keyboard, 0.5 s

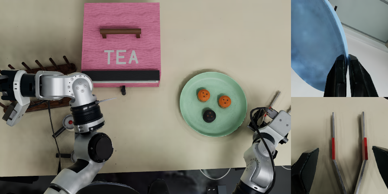R 357 895 190, 51 57 64, 77 3 -63, 69. L -361 653 214, -100 -2 4, 0 -91 -41, 4. Camera 930, 0 96 27, 100 0 0

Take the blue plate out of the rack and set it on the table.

R> a1 r1 L> d25 r14 s4 k14 q6 j34 x4
